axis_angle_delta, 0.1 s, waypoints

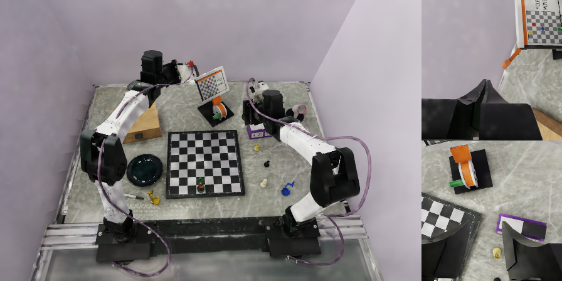R 429 -179 165, 79 29 -54, 33 -94 -2, 52. L 554 115 293, 78 -52 -34, -55 -31 -78, 0. Camera -173 22 953, 52 -4 -86, -4 -100 2

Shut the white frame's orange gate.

right position: 0.1 0.1 0.0; rotation: -0.19 0.27 0.95 1.0; gripper: 5.2
left position: 1.7 -0.8 -0.9; rotation: 1.00 -0.03 -0.03 4.1; gripper: 0.0
